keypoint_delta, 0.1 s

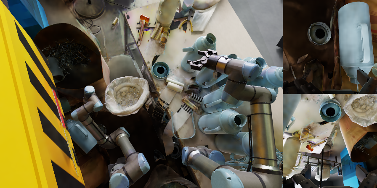R 357 767 422, -49 67 56, -76 0 -65, 87. L -356 1413 197, -23 89 -39, -61 -44 -65, 88. Camera 1782, 8 96 25, 100 -9 0

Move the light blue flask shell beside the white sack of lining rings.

L431538477562477451558482452
